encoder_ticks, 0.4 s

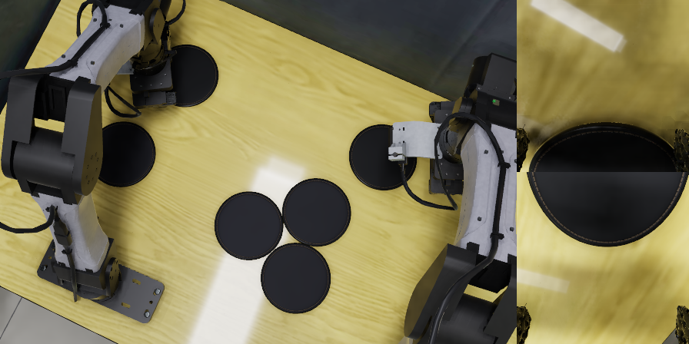R joints 5 115 91 -62 0 -106, 393 -193 67, 6 0 -100, 93 36 6, 94. L joints 10 113 74 -52 0 -111, 345 290 14, 0 0 -100, 87 50 0, 94. Camera 62 -20 1059, 19 8 -98, 40 -92 0
2107,3358,3078,1345,2053,842,94,2159,3330,2894,1460,2046,790,94

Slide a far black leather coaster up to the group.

2142,3419,3065,1381,2051,914,94,2080,3327,2892,1459,2046,891,94
